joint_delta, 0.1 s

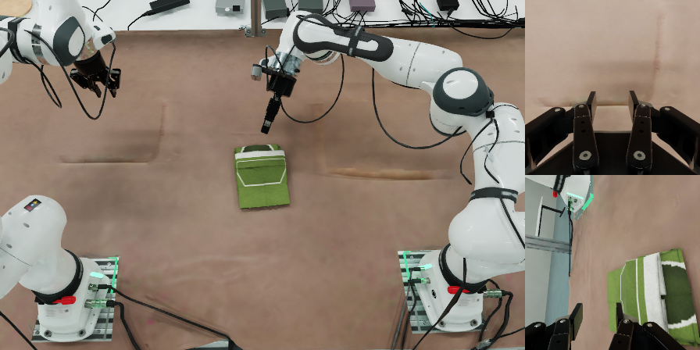R joints -4 78 69 -67 -14 91 -27, 413 -18 150, -77 36 -53, 56 -2 -83, 43. L joints 57 0 -64 -129 -1 127 -6, 514 453 211, -1 0 -100, -3 -100 0, 42. Camera -233 20 1125, 45 -2 -89, -3 -100 1

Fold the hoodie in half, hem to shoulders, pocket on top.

R487494505480500512493501 L500500500500500500500501
